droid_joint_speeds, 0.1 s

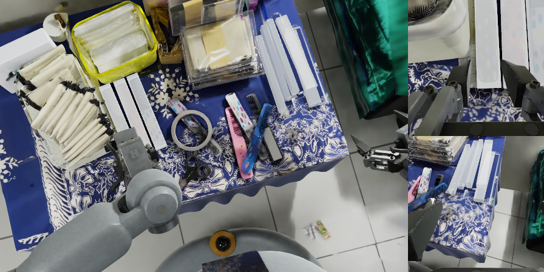R joints -121 70 71 135 26 -30 -33, 290 -333 190, 76 23 -61, 27 -96 -2, 98. L joints 36 -50 40 -117 -91 13 -86, 388 152 33, 51 16 -85, 16 -98 -9, 35. Camera 157 37 1153, 19 -5 -98, -24 -97 0

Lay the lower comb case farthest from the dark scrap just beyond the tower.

[0.00, 0.00, 0.00, 0.00, 0.00, 0.00, 0.00, 0.00, 0.01, 0.00, 0.01, 0.03, 0.03, -0.01, 0.04, 0.64]
